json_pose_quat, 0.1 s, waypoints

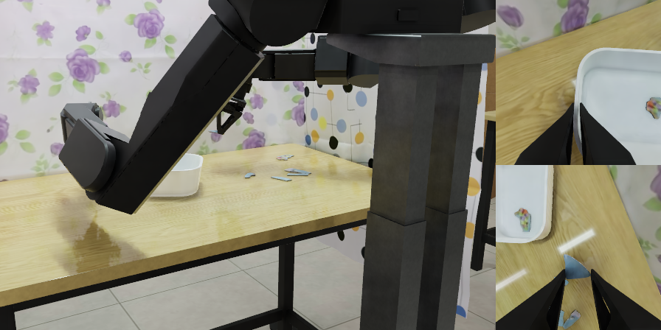R 570 -29 118, 17 32 -93, 90 -44 1, 39. L 561 308 62, 56 -27 -78, -43 -90 0, 8. Camera -642 637 381, 82 -51 -25, -52 -85 0
{"right": {"position": [0.570, -0.029, 0.118], "rotation": [0.093, -0.835, -0.520, -0.156], "gripper": 0.039}, "left": {"position": [0.561, 0.308, 0.062], "rotation": [0.073, 0.921, -0.209, 0.321], "gripper": 0.008}}

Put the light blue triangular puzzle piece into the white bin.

{"right": {"position": [0.548, 0.008, 0.115], "rotation": [0.110, -0.815, -0.547, -0.158], "gripper": 0.033}, "left": {"position": [0.561, 0.307, 0.062], "rotation": [0.073, 0.922, -0.205, 0.319], "gripper": 0.002}}
